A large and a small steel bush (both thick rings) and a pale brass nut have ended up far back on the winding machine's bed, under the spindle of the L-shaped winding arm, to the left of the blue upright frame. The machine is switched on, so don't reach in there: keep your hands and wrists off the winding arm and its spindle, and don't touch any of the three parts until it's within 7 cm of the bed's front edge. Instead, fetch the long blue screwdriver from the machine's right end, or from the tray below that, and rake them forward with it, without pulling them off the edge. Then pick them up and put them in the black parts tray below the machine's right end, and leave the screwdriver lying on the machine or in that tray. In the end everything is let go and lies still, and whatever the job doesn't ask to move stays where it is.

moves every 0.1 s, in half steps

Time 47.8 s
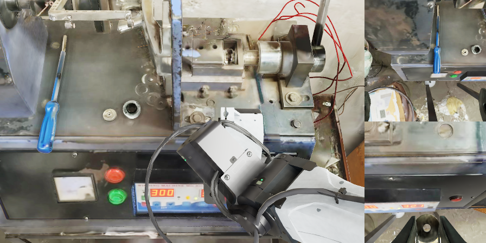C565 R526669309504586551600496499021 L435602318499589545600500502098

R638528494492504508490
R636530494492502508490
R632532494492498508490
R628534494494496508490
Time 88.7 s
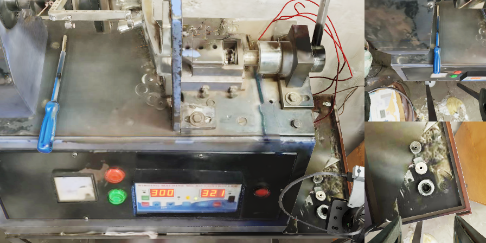C565 R585724306508589545598501481046 L435602318499589545600500501098

done
